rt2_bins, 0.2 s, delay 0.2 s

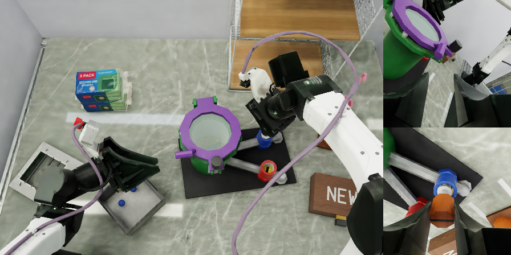R 374 -164 114, 27 26 -93, 70 -72 0, 30. L 229 115 206, 46 -88 9, -65 -27 71, 34. Camera 6 -4 869, 43 5 -90, 5 -100 -3

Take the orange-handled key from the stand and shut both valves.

0 127 128 128 129 129 156 255 128 128 128 128 128 128 153
